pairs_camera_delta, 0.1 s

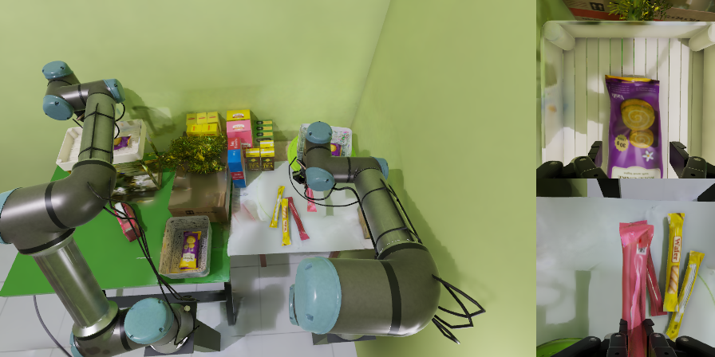R 155 23 1070, 2 50 86, -100 7 -2, 18. L -655 -166 1129, 2 57 82, 16 81 -56, 70. Camera 1098, -2 -56 -83

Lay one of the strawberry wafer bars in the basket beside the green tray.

R: position x=+0 y=+0 z=+0 rotation rx=+0.1 ry=+0.0 rz=+0.0 grip=+1 | L: position x=-1 y=-14 z=-21 rotation rx=+0.3 ry=-0.1 rz=+0.0 grip=+1
